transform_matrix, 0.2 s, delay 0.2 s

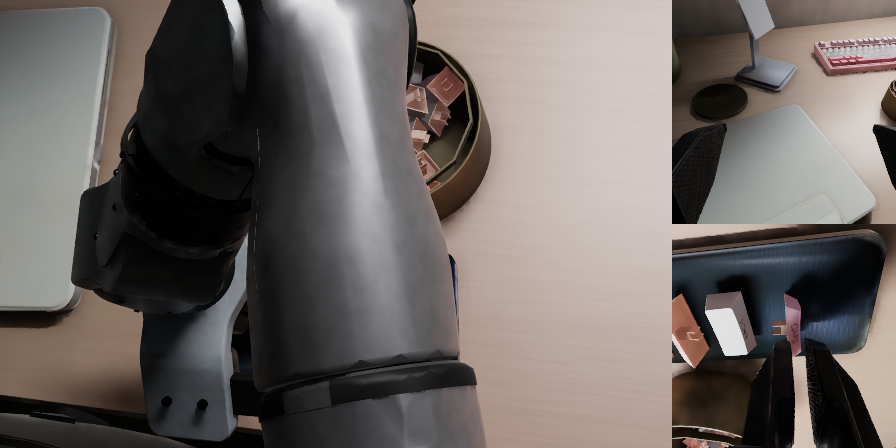R 177 24 34, 14 -2 -99, -5 100 -2, 6. L 169 279 190, 90 -36 -26, -36 -93 3, 82. Camera 20 -212 708, 28 27 -92, 17 -96 -23
right matrix: -0.989 -0.052 0.135 0.177 -0.054 0.998 -0.016 0.024 -0.134 -0.023 -0.991 0.034; gripper: 0.006
left matrix: 0.250 -0.362 0.898 0.169 -0.064 -0.932 -0.358 0.279 0.966 0.032 -0.256 0.190; gripper: 0.082

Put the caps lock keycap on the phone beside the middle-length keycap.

right matrix: -0.990 -0.052 0.131 0.175 -0.056 0.998 -0.023 0.022 -0.129 -0.030 -0.991 0.032; gripper: 0.000
left matrix: 0.250 -0.363 0.898 0.169 -0.065 -0.931 -0.359 0.279 0.966 0.032 -0.256 0.190
